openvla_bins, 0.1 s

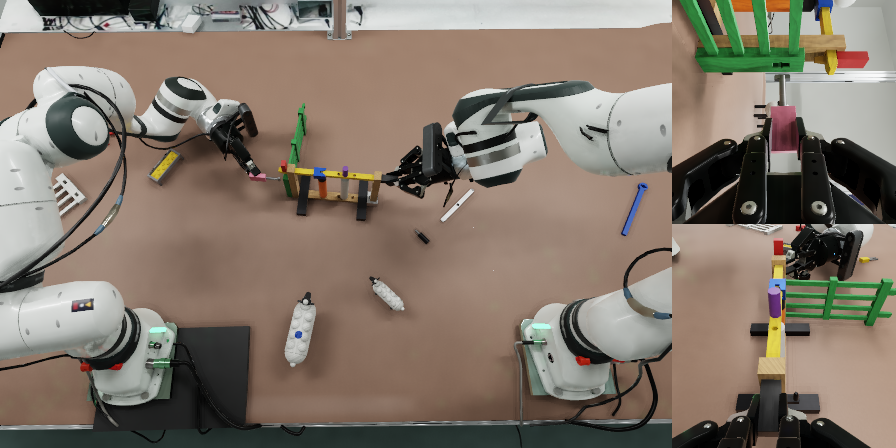R 141 -113 1009, -77 16 62, 8 -94 33, 19. L -215 -135 1074, 62 74 -27, 0 -34 -94, 24. Camera 1055, 0 -34 -94

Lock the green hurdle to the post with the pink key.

128 128 128 128 128 128 0 130 128 128 128 128 128 0
